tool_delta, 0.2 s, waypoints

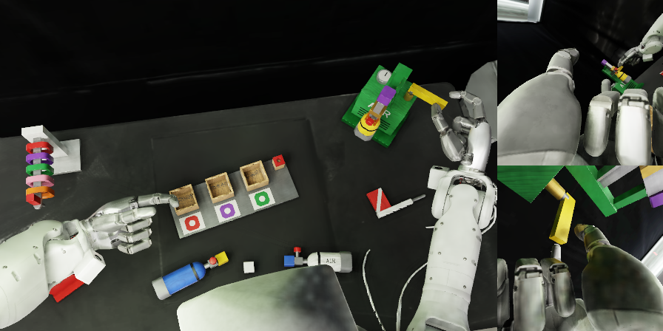R 410 856 438, -57 1 82, -82 0 -57, 34, tips -54 -73 200, -51 -117 199, -27 -76 100, -7 -79 93, 14 -82 85. L -156 798 191, 88 -46 -7, 45 80 39, 57, tips -52 63 198, -51 130 199, -26 77 98, -6 78 94, 16 80 88. Camera 1028, 0 94 33, 100 0 0

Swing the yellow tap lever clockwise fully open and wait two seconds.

R506500507500500500499i500500500 L500500500500500500502t500500500i500500500
